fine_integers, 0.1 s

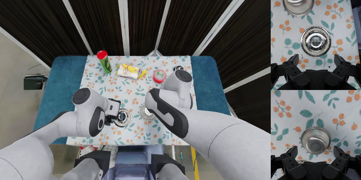R 412 -140 124, -12 15 -98, -77 -63 0, 85. L 335 116 124, -3 -21 -98, -99 12 1, 85. Camera 231 -9 846, 35 1 -94, 6 -100 2
41166,-14046,12385,-27558,13083,2655,8491,33502,11576,12447,19728,-22233,2027,8496

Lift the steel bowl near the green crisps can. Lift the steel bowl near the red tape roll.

done
